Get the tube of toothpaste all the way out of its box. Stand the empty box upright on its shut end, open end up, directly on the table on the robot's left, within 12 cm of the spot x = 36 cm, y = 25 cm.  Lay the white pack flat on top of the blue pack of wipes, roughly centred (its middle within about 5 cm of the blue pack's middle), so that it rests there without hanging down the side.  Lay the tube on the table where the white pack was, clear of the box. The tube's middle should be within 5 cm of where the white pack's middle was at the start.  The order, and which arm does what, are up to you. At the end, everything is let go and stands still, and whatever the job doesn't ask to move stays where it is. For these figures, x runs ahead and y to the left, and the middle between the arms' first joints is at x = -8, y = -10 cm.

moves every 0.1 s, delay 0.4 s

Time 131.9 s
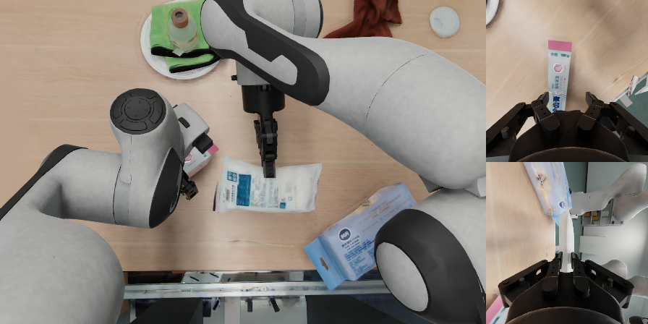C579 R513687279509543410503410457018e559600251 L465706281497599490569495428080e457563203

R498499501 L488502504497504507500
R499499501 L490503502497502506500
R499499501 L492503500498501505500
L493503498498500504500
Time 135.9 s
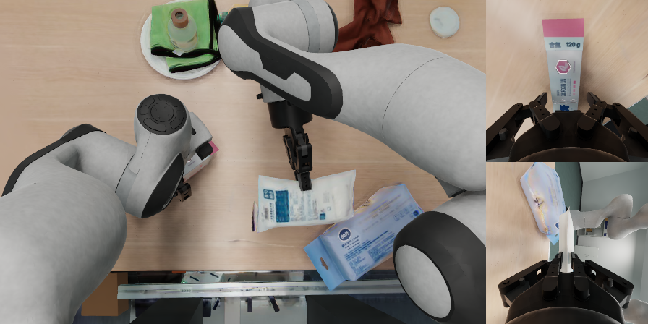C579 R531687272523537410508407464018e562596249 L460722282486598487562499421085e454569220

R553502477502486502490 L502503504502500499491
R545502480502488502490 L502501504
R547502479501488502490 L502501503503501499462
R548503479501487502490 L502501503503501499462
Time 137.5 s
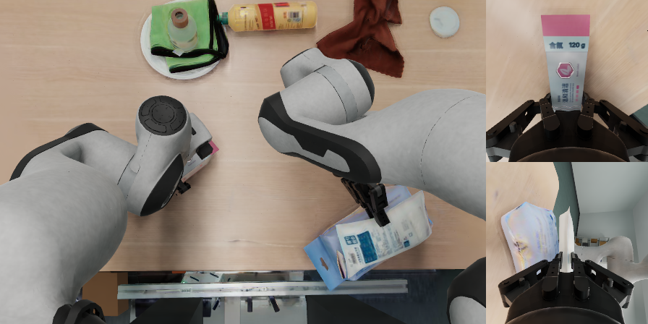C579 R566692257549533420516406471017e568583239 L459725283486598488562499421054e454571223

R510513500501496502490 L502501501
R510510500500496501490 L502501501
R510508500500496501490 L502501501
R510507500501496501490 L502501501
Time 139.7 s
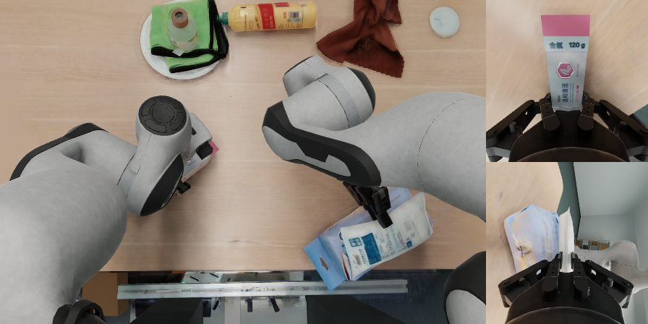C579 R569697257551534421519406472017e568584239 L459725283486598488562499421054e454571223

R501502501 L502501501
R501500501501500500517 L503486500
R500499501501500500517 L503471500
R500499502501500500517 L503469500
R500494499499500500514 L512464490501502501490
R499490497498501499505 L520463478499504502490
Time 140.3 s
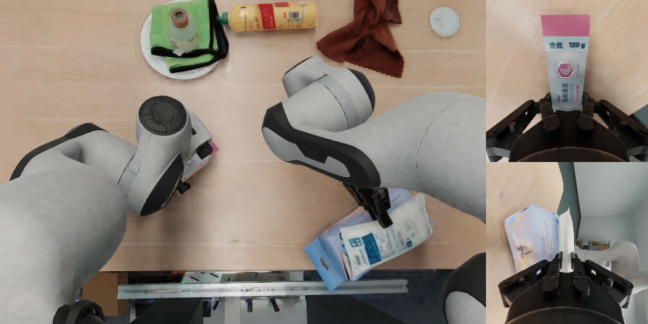C579 R569697257551534421519406472017e568584239 L459725283486598488562499421054e454571223

R499488496 L526465469498505502490
R494488502497501499500 L533471462497506503490
R490488509497501499500 L535477458497506503490
R486488516497501499500 L537483456497506504490
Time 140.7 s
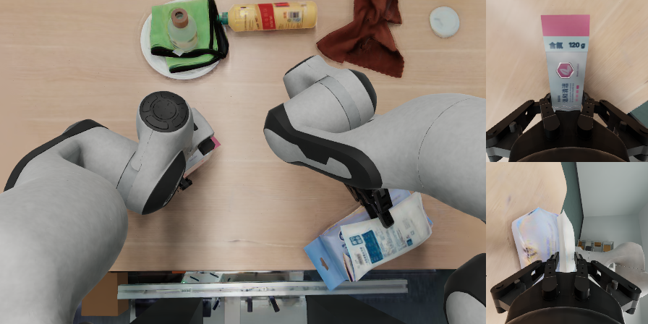C579 R570699258551538423521407469037e568583239 L461720285485598489562501421054e455569219

R486488516497501499500 L528487463498504503490
R484489518495501498500 L527488463498504503490
R483489520494502498500 L527488463498504503490
R482490522493502498500 L530488461497505504490
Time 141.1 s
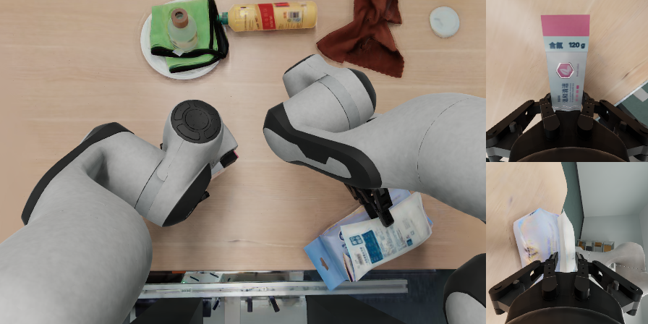C579 R569699259551539423521408468038e568584239 L471715278481598488556501417054e458566212

R484491519493502498500 L525488466498504503490
R486485523493502498500 L527488465498504503490
R488480528493502498500 L528488464498504504490
R489474533493502498500 L530488461498505504490
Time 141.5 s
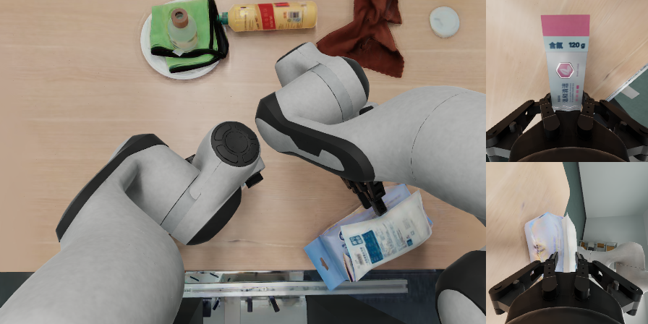C579 R566698265552541425522409465038e566585240 L480714269478597487551501414054e461565208

R491476529493502498500 L524489467498504504490
R495473531493502499500 L522490472497503505490
R500470534492502499500 L520492478496502507490
R503467538492501499500 L522493482495502508490
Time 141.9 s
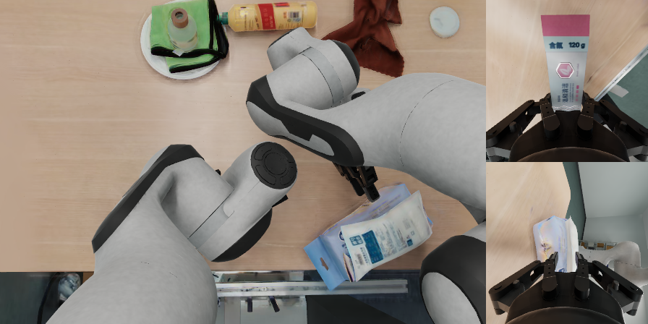C579 R562697272552541425521409465038e565589244 L490713262474596487546500411054e464564205

R501472530493502499500 L519494487496501507490
R503477524494509499505 L520498494494501510490
R505481519495517500505 L518501500492500514490
R509483515496523500509 L516499504491500518490
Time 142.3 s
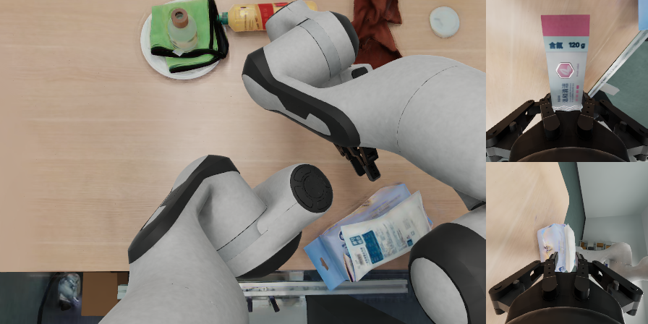C579 R562691281552540425521409465038e564592246 L497712254468594486542501409054e467564204

R511485513497529501506 L517498505490499519490
R514486512498531501509 L516496504490499518490
R515487511498532502505 L515493504490500518490
R514487510498532502509 L510495502493500513490
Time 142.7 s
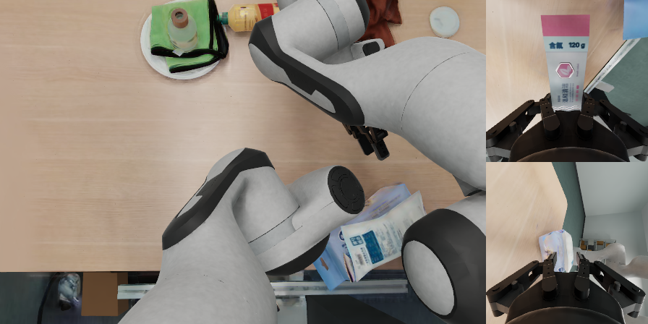C579 R565686289548541422518409463044e565595249 L502711252458589483541501409054e470566208

R513487509498531502505 L507496502495500508490
R512487509498530503509 L504497500497500505490
R512486509498530503505 L500496499498500503490
R512487510499530503511 L492493495499500501490
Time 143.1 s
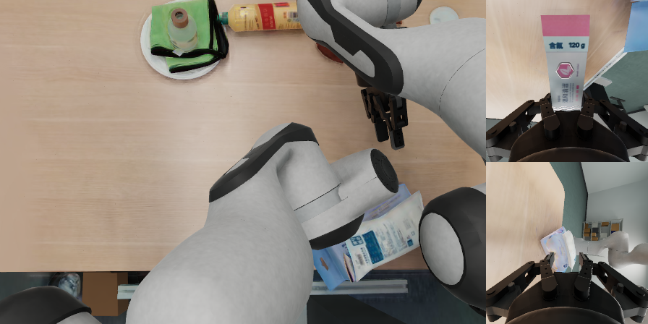C579 R572686294526545414507411455055e572598251 L505709254444580476541501409054e475572218

R512487512499530503506 L484490491500501499490
R513488513500529504511 L475488487500501497490
R513488513501529504506 L468487483501501495490
R513488514501529504509 L460491480503501491490
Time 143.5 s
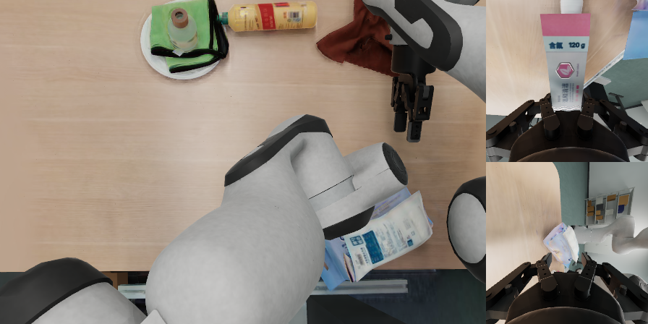C579 R579685297500549413494413451064e580598252 L507710255442577474542500409054e476574222

R513487513501529504505 L455496476504501488490
R510485512501526505507 L450499472503501489490
R507483510501523505500 L446499470502500490490
R501483506500517505500 L456497474501500493490
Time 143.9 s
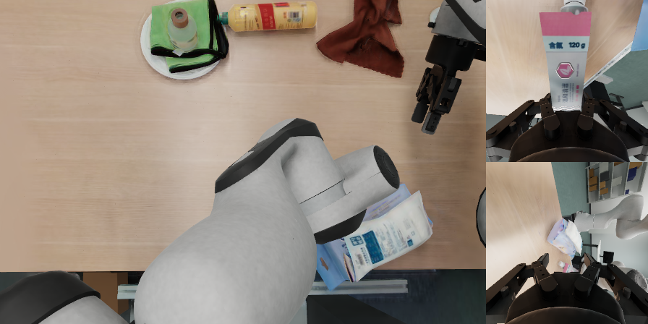C579 R587685301476552418480415451077e588598252 L503710254443578475542501409054e474572219

R494483502499511505500 L459497475501500494490
R488484499498506505500 L463497477501501495490
R485485498498503505500 L466497479501501495490
R485486497498502505500 L471497482500501496490
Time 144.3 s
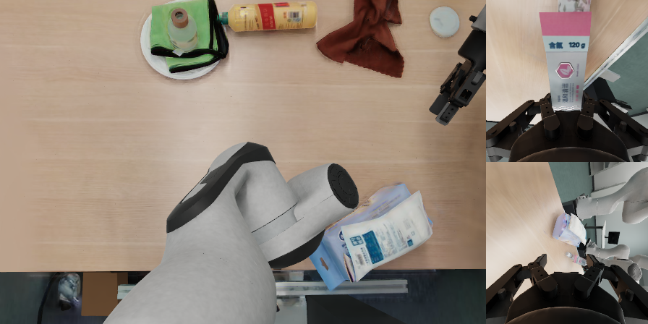C579 R594685305457555429469417454085e594598250 L490712249449583478542501409054e469566209

R486486497498502505500 L475497484500501496490
R486486497498502505500 L478497486500501496490
R487485497497502505500 L481497488500501496490
R487485497497502505500 L483497489500501497490
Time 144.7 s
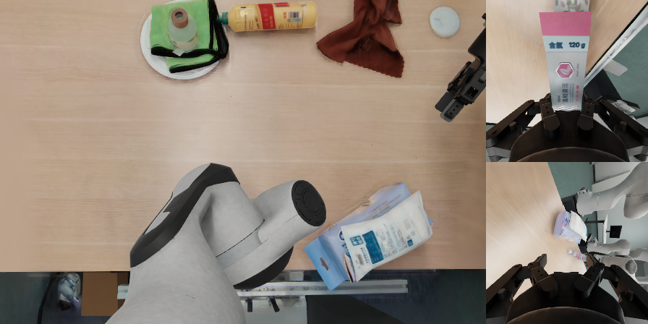C579 R595684306453556432466417455085e596597250 L481712244451585479542501409054e466564202

R487485497497502505500 L484497490500500497490
R487485497498502505500 L485497491500501497490
R487485497498502505500 L485497491500501497490
R489486496497501504500 L485498491500501497490
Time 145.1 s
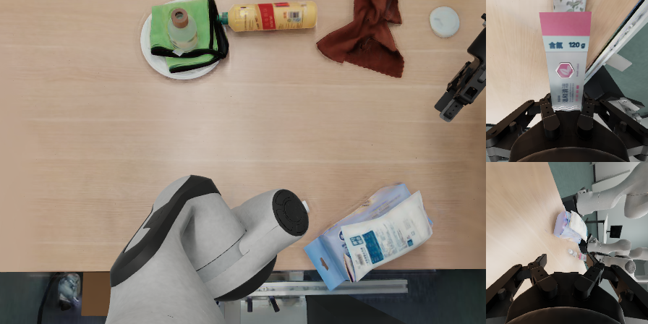C579 R595685306453556432466417455085e596597250 L476713241452585479541501409054e465563198

R490487495497501504500 L488497492
R490488495497501504500 L490497494
R490488495497501504500 L492497495
R491488495497500504500 L494497496
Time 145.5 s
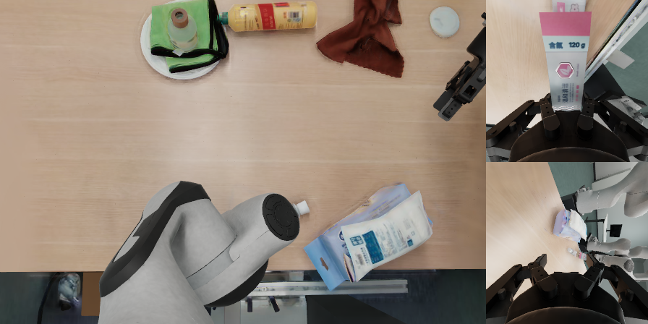C579 R594684306452556433466417455085e596597249 L473713239453586479542501409054e464562196

R491488495498500504500 L494497496
R491488495498500504500 L494497496
R491488495498500504500 L494497496
R491488495498500504500 L494497496
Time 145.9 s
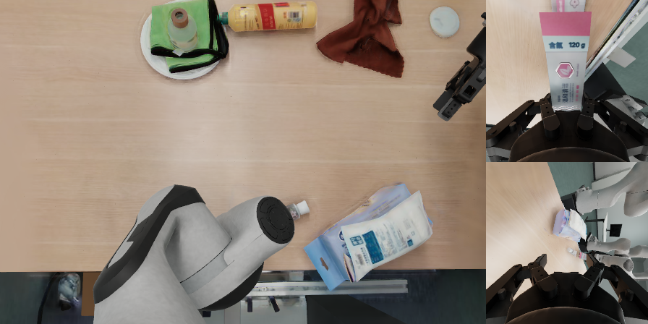C579 R594684306452556433466417456085e596597249 L472713239453586479542501409054e464562194

R491488496498500504500 L494497496
R493489496498500504500 L494497496
R495492497498501503500 L496497497
R497494498 L499498497
R498496498 L501499498
R499496498 L502500498
R499496498 L503500498
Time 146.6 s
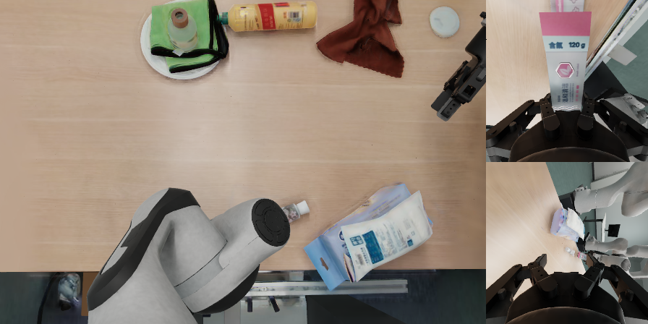C579 R592682306451555432468416456085e596596249 L470713238453586480541501409054e463562193

R499496498 L503500498
R499497499 L503500498
R499497499 L503500498
R499497499 L503500498
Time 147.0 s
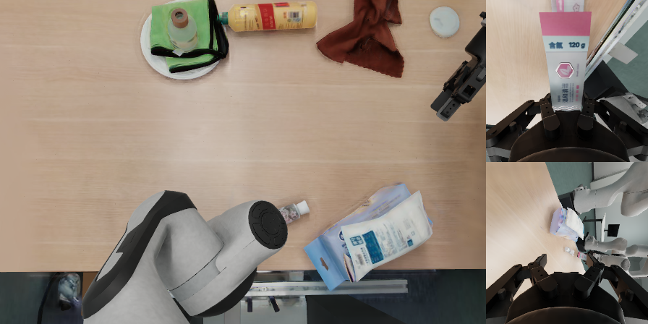C579 R592682305451554432468416456085e596596249 L470712238453586481540501408054e463561191

R499497499 L502500498
R499497499 L502500499
R500497499
R500498500
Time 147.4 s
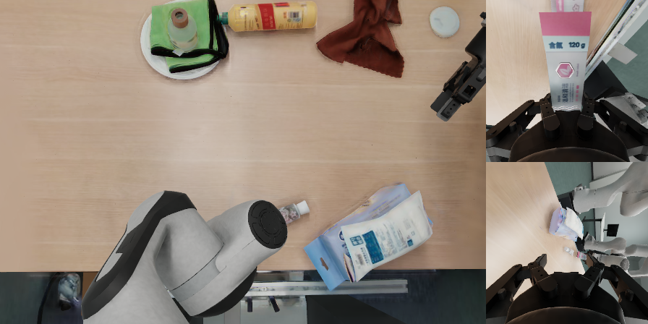C579 R592682305450554432468416457085e596596249 L470712238454587480541501409054e463561191

hold
hold
hold
hold
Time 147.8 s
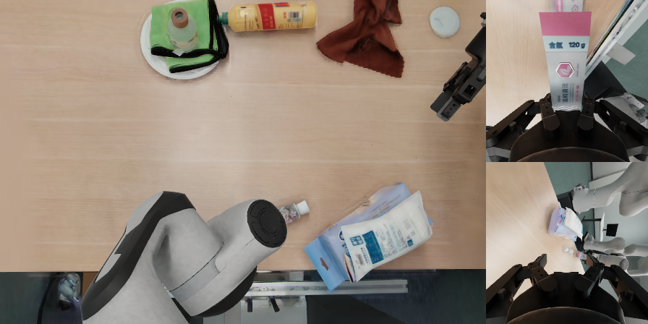C579 R591681305450553432468415457085e596596249 L470712238454587480541500409054e463561191

hold
hold
hold
hold
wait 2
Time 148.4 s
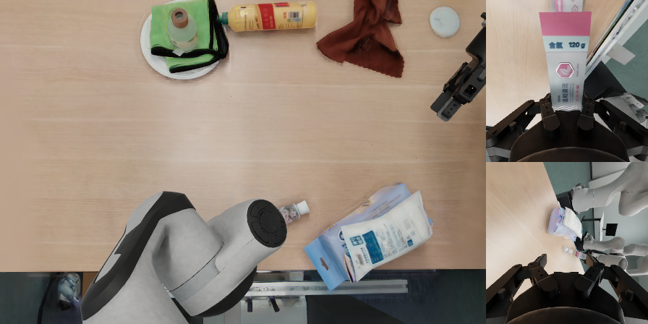C579 R591681305449553432469415458085e596596249 L470712238455587480541500409054e463561191

L499483499499500503490
L498466499498500505490
L492461513498501503490
L488462528500502499490
L485469535501501496490
L481480540501500493490
L478489544500500492490
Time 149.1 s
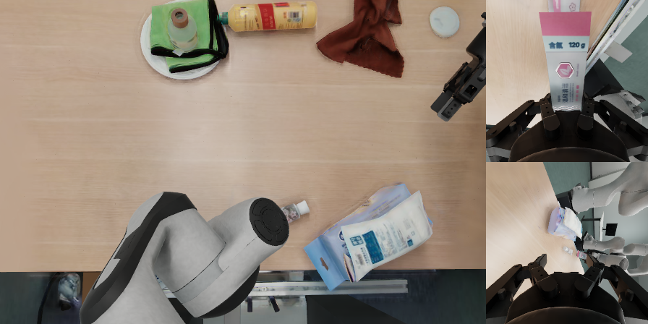C579 R591681305449553432469415458085e596596249 L470709237453586478541499409054e463561188

L478495547500501490490
L482499539501501493490
L482502540501501493490
L482504543501502492490
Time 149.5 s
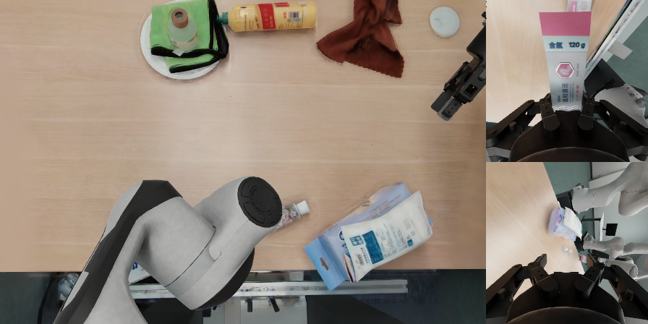C579 R591681305449553432469415458085e596596249 L468701246457588481539499408054e460561181

L480506549501502491490
L482506541500501493490
L479507542499501492490
L478508543500501491490
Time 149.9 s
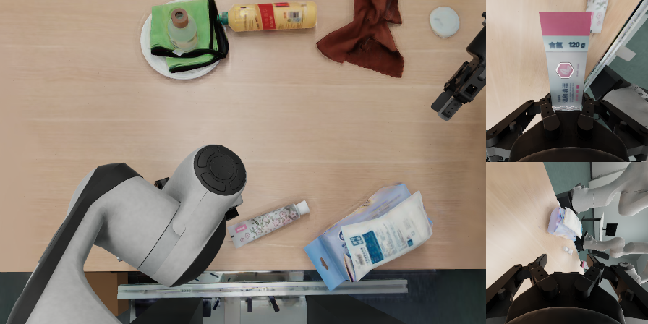C579 R591681305449553432469415458085e596596249 L464698257466593483538497408054e459561183

L476508547500502488490
L479508538500501490490
L482509529500501486490
L486509522501502482490
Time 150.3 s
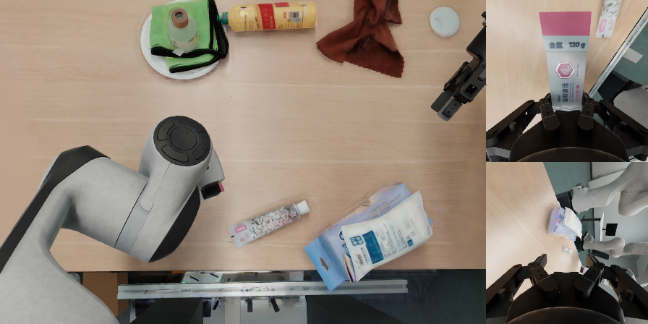C579 R591681305449553432469415458085e596596249 L459698268475596486536496407054e457561188

L487509518502503478490
L485508517503503476490
L483507515504503476490
L482507515504503476490
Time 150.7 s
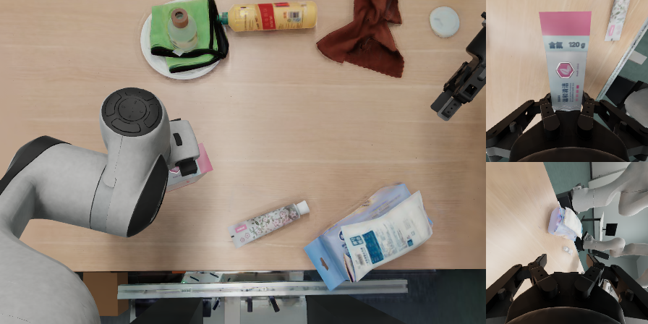C579 R591681305449552432469415458085e596596249 L455698277487599489533493406054e455561193

L482507515504504476490
L483507515503504476490
L483507513502504475490
L484507512502504475490
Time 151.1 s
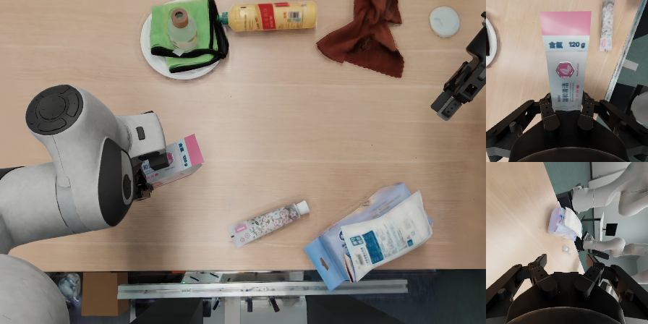C579 R591681305449553432469415458085e596596249 L453698281513599493528490404054e453561194

L483508512502505474490
L482508512502505474490
L481509511502505474490
L480509511502504474490
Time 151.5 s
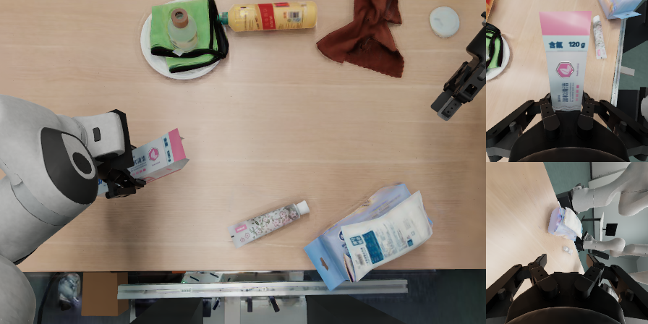C579 R591681305449553432469415458085e596596249 L450698284538593499522490403054e450562198

L480510511502504474490
L481510511502504474490
L481511510502504473490
L480512510502505473490
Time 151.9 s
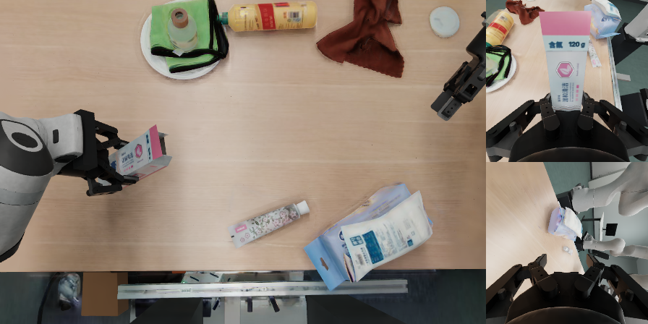C579 R591681305449553432469415458085e596596249 L448697286561580502514491401054e446564206

L479512509502505473490
L479513509502505473490
L479513508501505473490
L480514508501505472490
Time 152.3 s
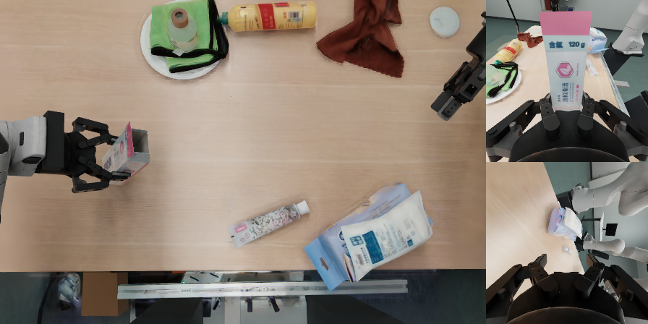C579 R591681305449553432469415458085e596596249 L445695288579561503508494401054e440569217

L482517507501505475490
L484520506500504479490
L487523504499503486490
L490522502498503491490
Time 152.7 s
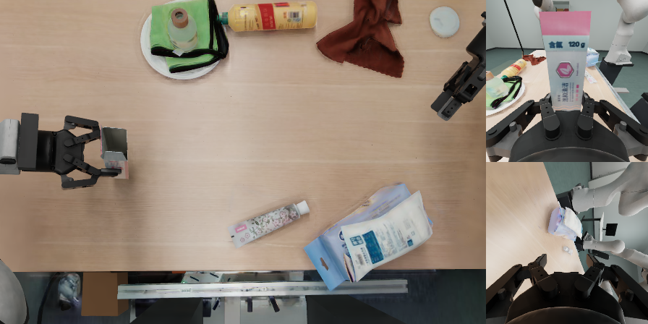C579 R591681305449553432469415458085e596596249 L441695290592538503503499400054e431578228

L492520501497502495490
L493517500497502496490
L493516499497501497490
L492517497497501497490
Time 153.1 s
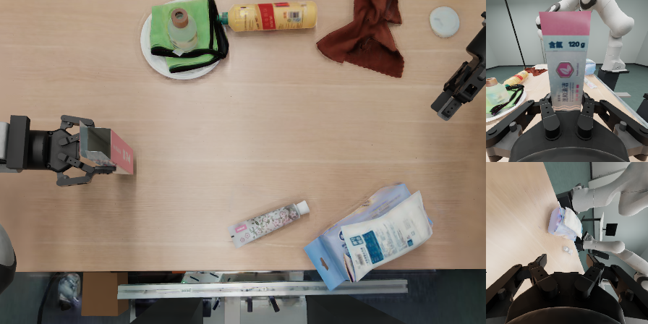C579 R591681305449553432469415458085e596596249 L439698291598521501501502400054e423589236

L492516496497501497490
L492514496497501498490
L493512496497500498490
L493510496497500498490
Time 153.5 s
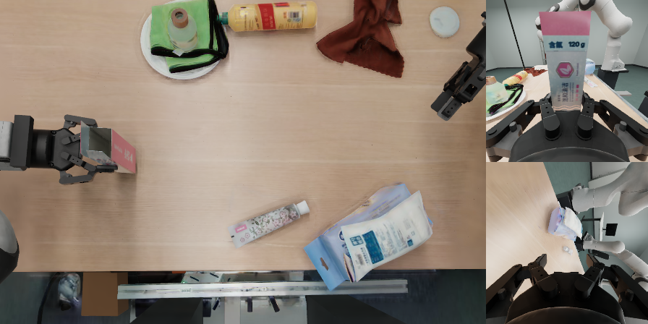C579 R591681305449553432469415458085e596596249 L439701292598519500499502400054e421592239

L493509496497500498490
L493509496497501498490
L493509496496501498490
L494509496496501498490
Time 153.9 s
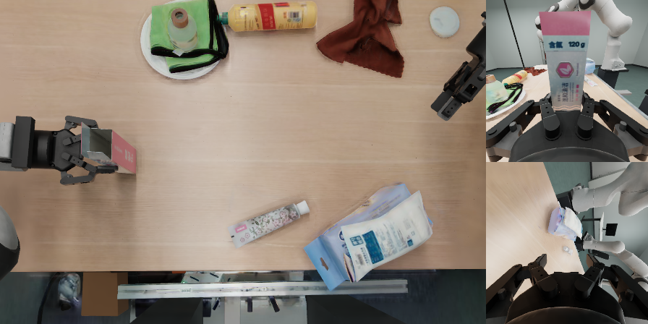C579 R591681305449553432469415458085e596596249 L438702292598519500499503400054e421594240

L494509496496501498490
L493509496496500498490
L493509496496500498490
L493509496496500498490
L493509496496500498490
L493509496496500498490
L494509496496501498490
L496507497497501498490
L498504498
L499501498
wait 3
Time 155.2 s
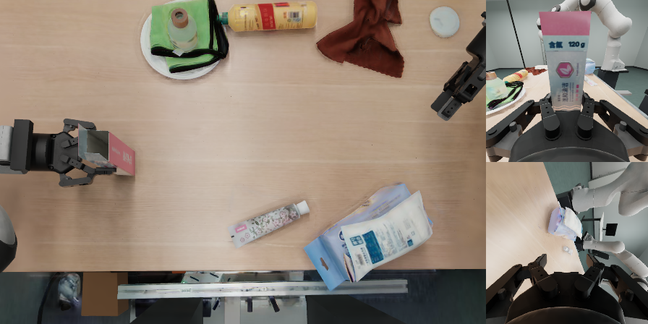C579 R591681305449553432469415458085e596596249 L437704292599517501500501400054e419596241

hold
L500500498498502501531
L500500498499502501531
L500500498499501501531
L500500498499501501523
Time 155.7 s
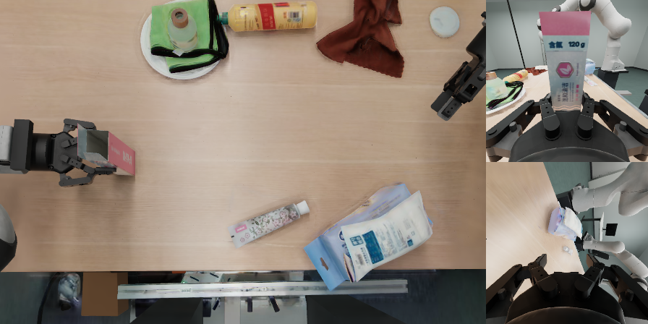C579 R591681305449553432469415458085e596596249 L437704292599516500500501400054e419597241

L500500497499501501514
L500500497499501501506
L500500497
L500500497
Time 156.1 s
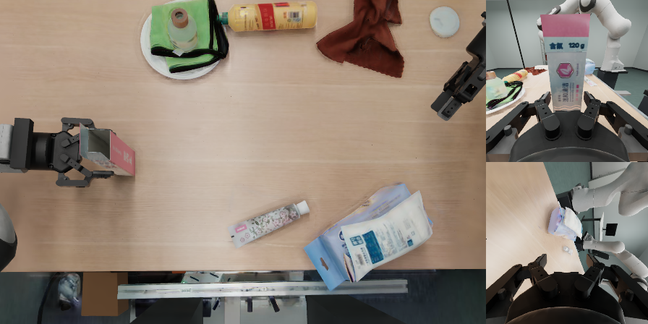C579 R591681305449553432469415458085e596596249 L437704292599517500500500400075e419597241

L500500497
L500500497
L500500498
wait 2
L487497500
